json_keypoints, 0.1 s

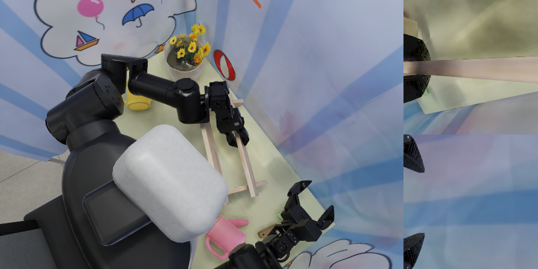R 479 -230 216, 95 13 -29, 13 -99 -2, 92. L 353 42 145, 14 -55 -83, 89 -29 35, 16. Camera 133 -48 1047, 12 21 -97, 86 -50 0
{"right": {"points": [365.5, -246.2, 250.6, 471.9, -174.5, 217.2, 486.9, -285.9, 215.1]}, "left": {"points": [335.5, 107.6, 244.2, 369.1, 36.9, 151.5, 336.8, 47.3, 139.0]}}

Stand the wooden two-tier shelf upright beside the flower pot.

{"left": {"points": [326.8, 105.7, 256.0, 369.9, 35.3, 168.3, 353.2, 40.1, 158.5]}}
